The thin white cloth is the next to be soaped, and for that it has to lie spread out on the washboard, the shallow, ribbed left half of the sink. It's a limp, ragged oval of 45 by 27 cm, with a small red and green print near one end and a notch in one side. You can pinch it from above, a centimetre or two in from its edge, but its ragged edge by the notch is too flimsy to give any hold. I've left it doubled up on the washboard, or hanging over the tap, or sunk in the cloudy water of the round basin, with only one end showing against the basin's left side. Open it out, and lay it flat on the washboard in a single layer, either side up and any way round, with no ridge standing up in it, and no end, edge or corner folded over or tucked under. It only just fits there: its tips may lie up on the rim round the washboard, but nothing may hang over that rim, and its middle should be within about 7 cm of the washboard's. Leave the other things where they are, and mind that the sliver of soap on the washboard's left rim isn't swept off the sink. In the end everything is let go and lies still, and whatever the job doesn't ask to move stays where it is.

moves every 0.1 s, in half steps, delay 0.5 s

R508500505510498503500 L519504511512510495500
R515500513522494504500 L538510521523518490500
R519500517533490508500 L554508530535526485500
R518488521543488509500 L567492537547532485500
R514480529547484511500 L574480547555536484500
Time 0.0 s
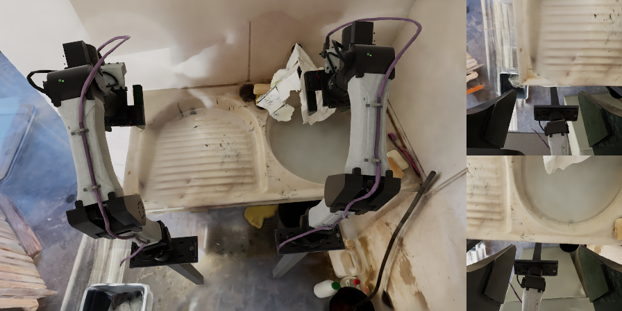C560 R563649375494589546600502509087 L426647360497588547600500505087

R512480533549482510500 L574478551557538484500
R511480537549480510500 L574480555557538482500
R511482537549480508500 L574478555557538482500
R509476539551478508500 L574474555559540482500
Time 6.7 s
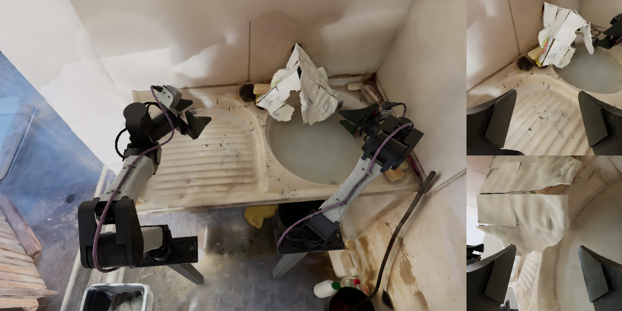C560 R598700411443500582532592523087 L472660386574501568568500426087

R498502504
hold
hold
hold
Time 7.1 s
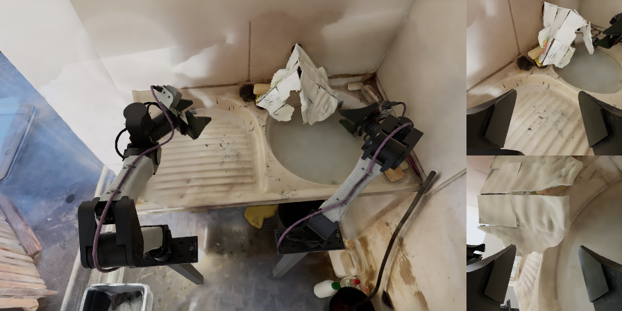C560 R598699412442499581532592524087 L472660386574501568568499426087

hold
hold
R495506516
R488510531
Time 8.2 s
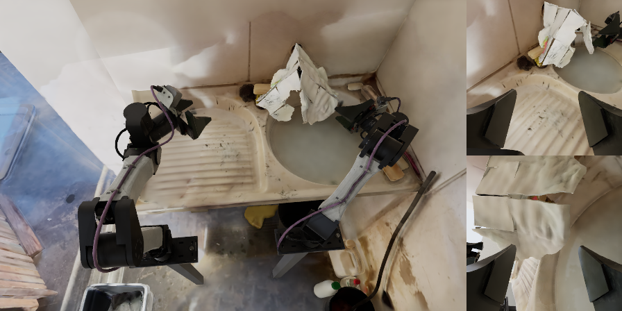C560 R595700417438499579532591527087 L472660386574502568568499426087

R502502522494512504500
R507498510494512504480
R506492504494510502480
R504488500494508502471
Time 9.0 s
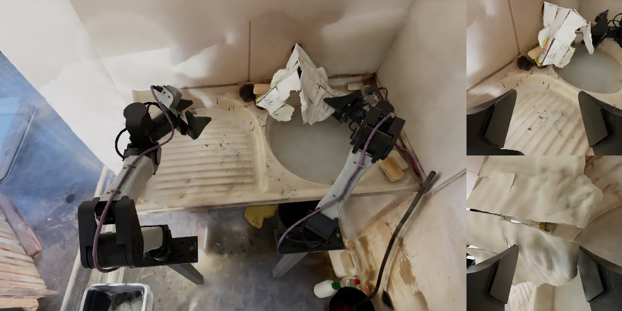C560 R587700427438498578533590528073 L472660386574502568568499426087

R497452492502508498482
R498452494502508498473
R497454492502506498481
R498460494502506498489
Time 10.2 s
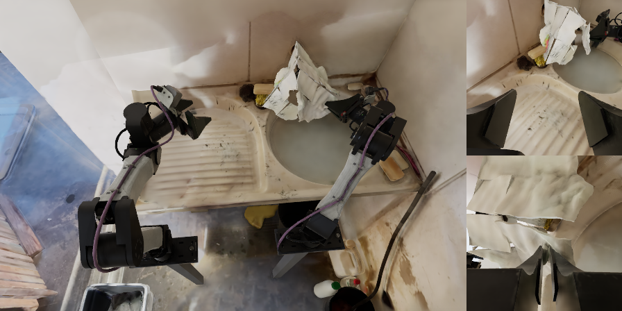C560 R586698425439500579531592524009 L472660386574502568568499426087

hold
R500510500
R500508500
R500506500
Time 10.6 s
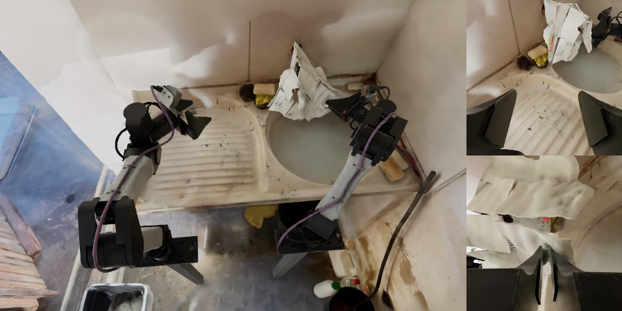C560 R586694425440499580532592524009 L472660386574502568568499426087

R500506500
R500506500
R500504500
R500504500
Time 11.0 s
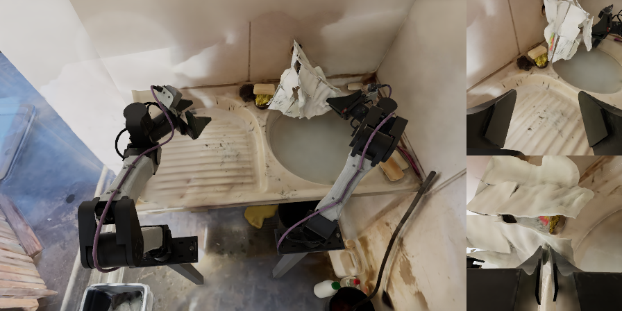C560 R586693425441500581533591524009 L472660386574502568568499426087

R500504500
R500504500
R510480495496500502492 L471496488498496502500
R518454493494502504492 L444494478494492504500
R519446491494502504492 L442492474494492506500
R523420490496502502492 L431484467494492506500
R533404490496504500492 L431486461493494509500
R533414490 L439484466494496506500
R531408490498504500492 L439476464497496508500
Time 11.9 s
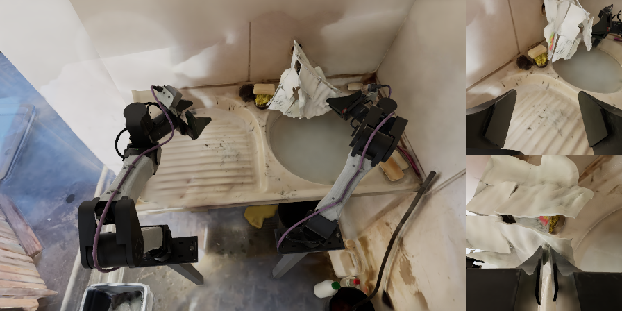C560 R586693425441500581532592523009 L471661386573503568568498427087

R527406486496502500492 L437468462497498508500
R521418486 L443468466499498508500
R519404485494502498492 L443466464499498508500
R513396479490504497492 L445472460497500508500
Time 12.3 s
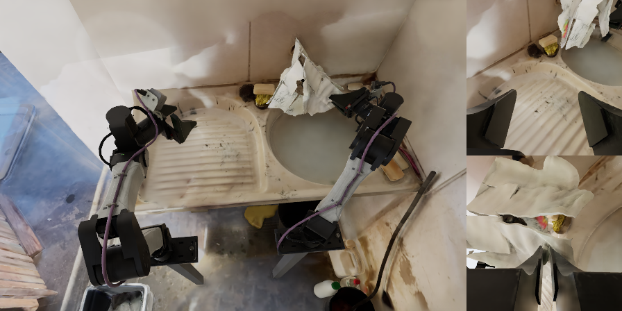C560 R588686424443503582529594517009 L459662382567508574575496433087

R511400479488504497492 L447472462496500506500
R506396475488506495492 L447472460496500506500
R504400472486506495492 L449476458494500506500
R500414472484506497492 L451480461494500504500
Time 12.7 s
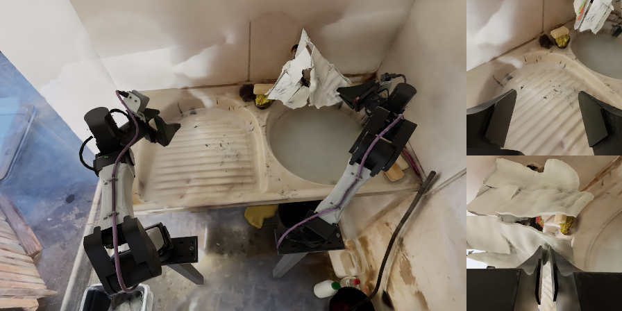C560 R591677423445505583529595513009 L448660378561513578579496439087

R494410468482508497492 L447484462492500503500
R487406465482508497492 L445490460492500503500
R485412465484506497492 L451488461494500500500
R473408462486504495492 L453486459494500500500
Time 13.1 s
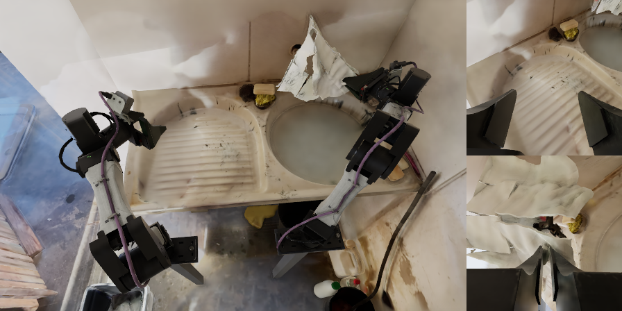C560 R592663421446511584531595507009 L437658374556518581582498443087

R463408459487502493492 L453482457494498500500
R463416463489502493492 L457480461496498498500
R451414459489500493492 L461480461496498498500
R441412458489500491492 L463480463496498496500
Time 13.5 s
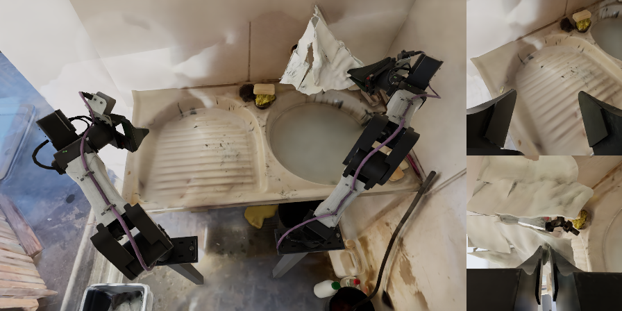C560 R591653418451521585532595496009 L425656370550525583586500448087

R443420460491500493492 L465478466
R437418457493500490492 L484482475
R435418455493500490492 L505486484501502492500
R439424458493500490492 L515482489501502492500
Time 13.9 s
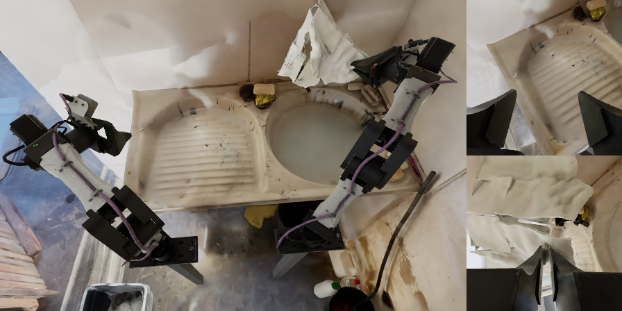C560 R589642415455529584535593487009 L414655365545531584588502452087

R433426457495500488492 L512480493504500494500
R428430453495500488492 L510480493504500494500
R437438457495500488492 L508480493504500494500
R431438455501498486492 L508480495504500494500
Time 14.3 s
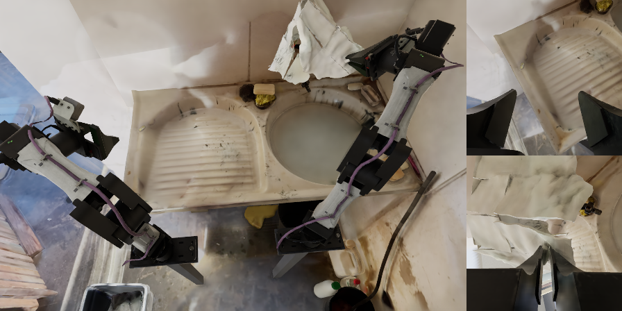C560 R581633411458537583539590480009 L407655362543534584589502454087

R428444453505498482492 L506482498506500494500
R433450457505496482492 L504488500504500496500
R429448457509494479492 L502494500
R429448459510496477492 L500496500
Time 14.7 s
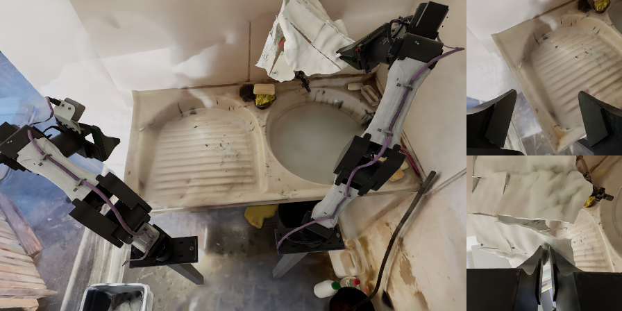C560 R571626407460544580545586475009 L408655361544534583588501453087

R435456461511496479492
R433456459512494477492
R435456459514494477492
R443458464516496479492
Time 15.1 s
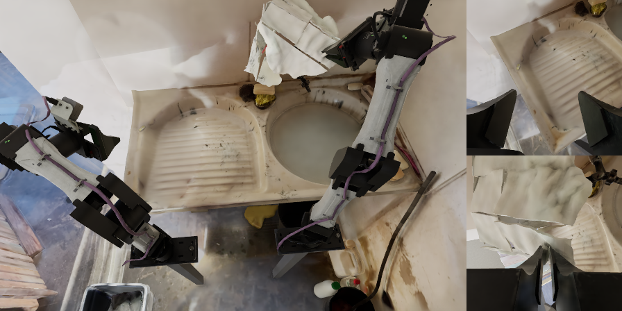C560 R560621402462550578553581474009 L409653361544532584588500453087

R443460460520490474492
R443462460524486468492
R458464471522488474492
R460466471522486474492
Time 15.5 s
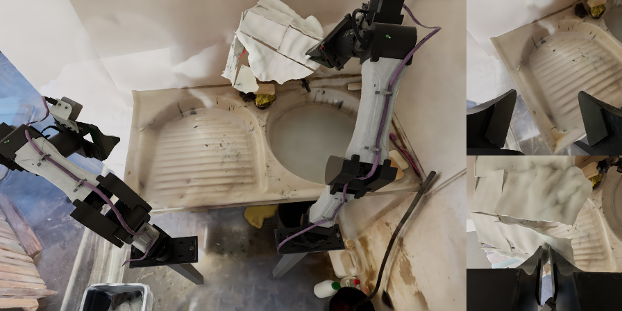C560 R547619397464555576563574476009 L409653361545532584588500453087

R464466475522488474492
R464464475524488474492
R474462478523490484492
R487462483521494488492
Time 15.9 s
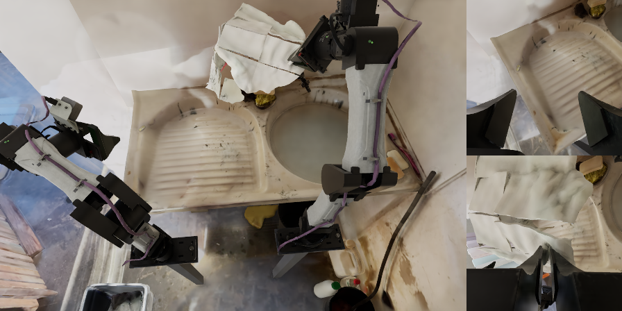C560 R535618391465558574574565484009 L409653361545532584588500453087

R489462485521496490492
R485466487519496491492
R481466487518494493492
R487466491518496495492
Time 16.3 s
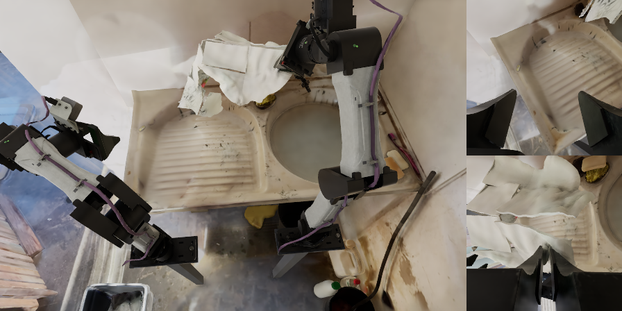C560 R527619387465560572583555494009 L409653361545532584588500453087

R489464493518496497492
R487462493518496497492
R487462493518496497492
R492460495518498499492
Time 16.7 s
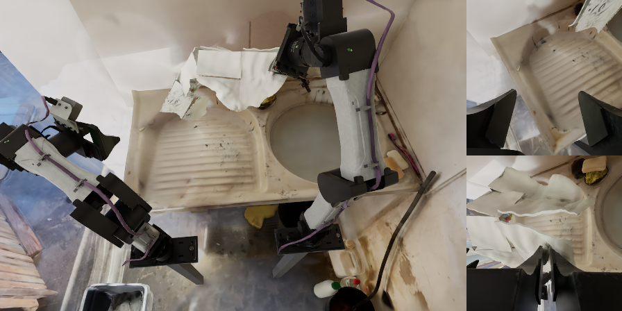C560 R523618385467560573587549500009 L409653361545532584588500453087

R496464500516500503492
R500466504514500505492
R500466504514500505492
R500464504514500505492
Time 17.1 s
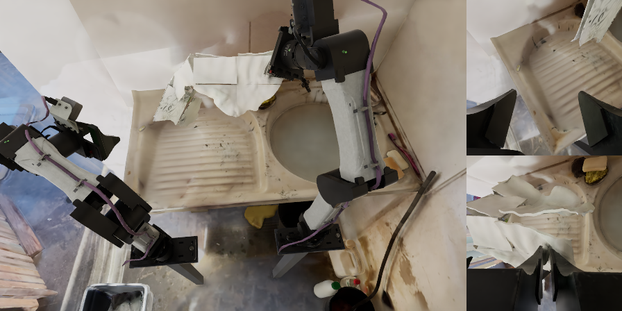C560 R521619383468561572590544503009 L409653361545532584588500453087

R500464504515500507492
R498466504513500507492
R498472504510500505492
R496476504510500505492
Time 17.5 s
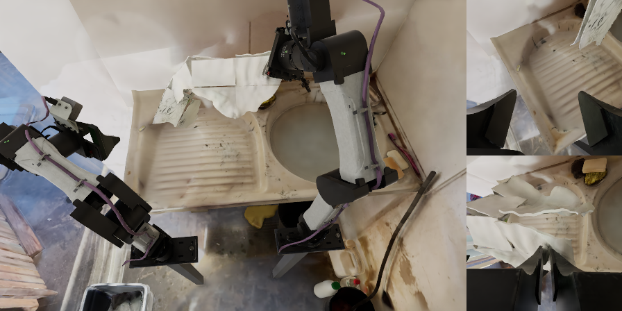C560 R520618382468561573591542505009 L409653361545532584588500453087

R496484506506500504492
R498494506
R498498504
R498502502
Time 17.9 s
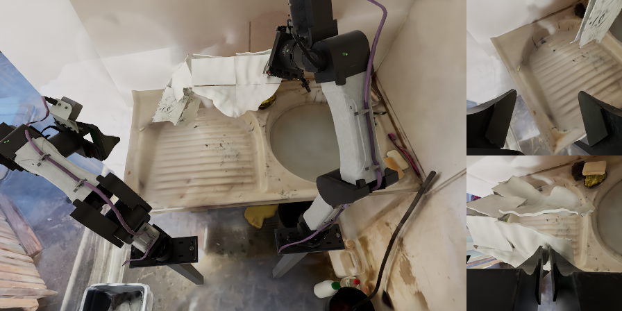C560 R520617382468559574591542506009 L409653361545532584588500453087

R498502502
R498504502
R498504502
R498504502
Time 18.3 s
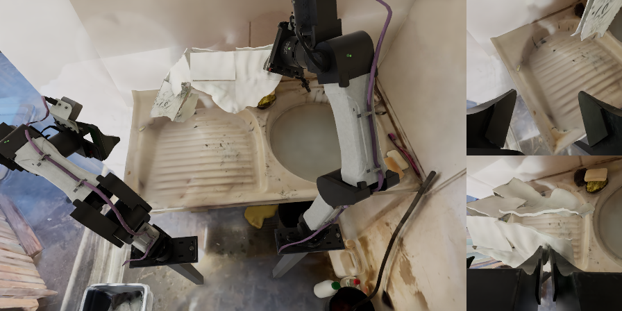C560 R520614382467556576590543507009 L409653361545532584588500453087

R500504502
R500504502
hold
R498504502
R492506503503488492492
R488508501509476483492
R482510501512464475492
R478514498512456473492
R473514494512452471492
R469516494512450471492
R468518494512450469492
R466520496512448469492
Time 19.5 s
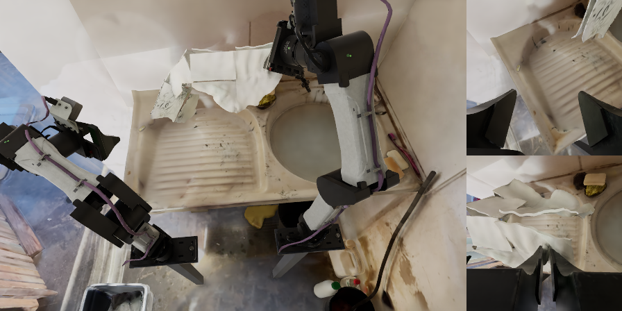C560 R520613383466554577591539512009 L409653361545532584588500453087

R468518496512448469492
R470514496512448471492
R471512490512448471492
R473516484510448469492
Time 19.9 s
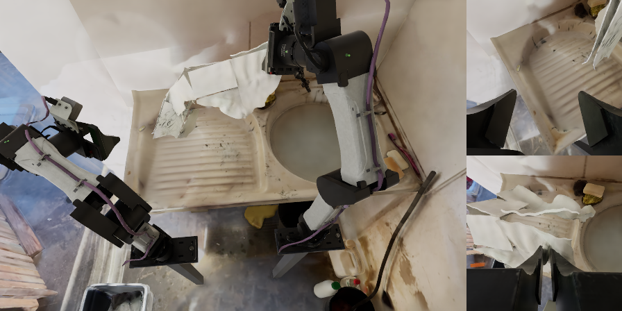C560 R518614382459554574591525533009 L409653361545532584588500453087

R474522480508448467492
R474528480505448466492
R474532480505452464492
R474536478507456461492
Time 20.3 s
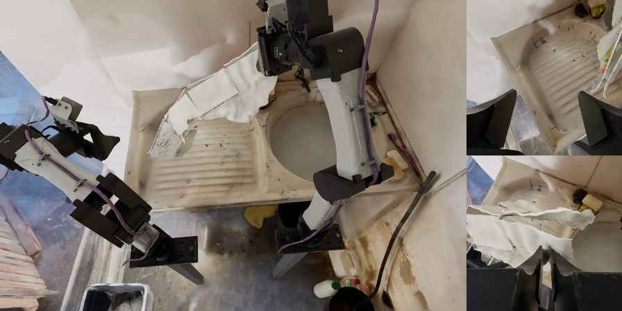C560 R514614384452554569584508553009 L409653361545532584588500453087

R472536478511460457492
R475534482515466455492
R479534491519472453492
R486534501521478452492
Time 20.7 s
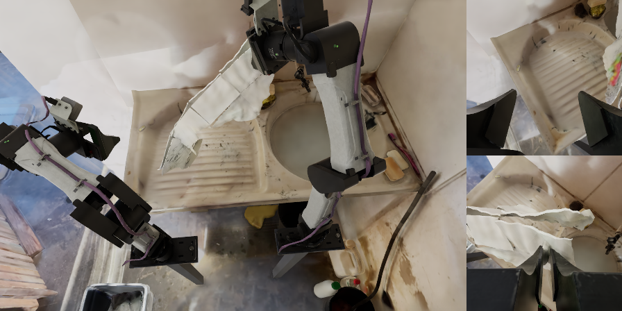C560 R511613384445555563571490570009 L409653361545532584588500453087

R490534507522480450492
R489530513525480452492
R487518515529480454492
R485514519531480454492
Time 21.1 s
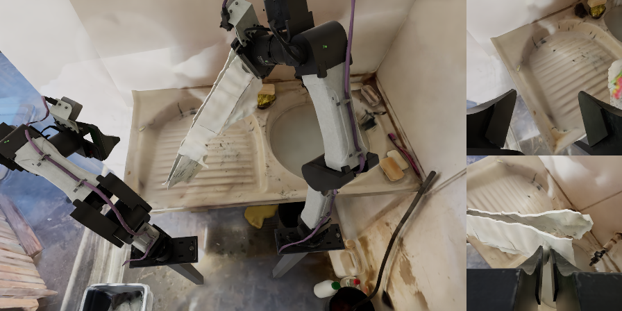C560 R504615382443558558553472580009 L409653361545532584588500453087

R480508524533480455492
R476508530535480455492
R473508538535482453492
R471508542535482453492
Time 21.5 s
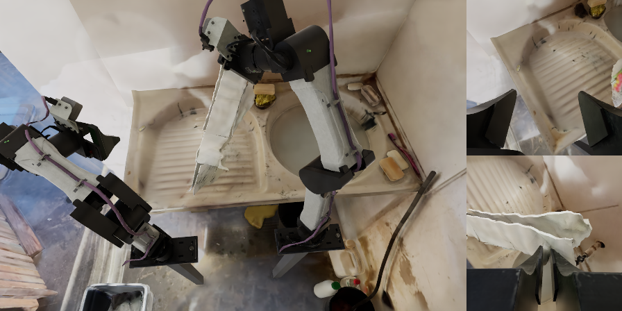C560 R500618382448562558535453581009 L409653361545532584588500453087

R470504550533486461492
R470498554532490470492
R470494556529496482492
R468496552523498488492
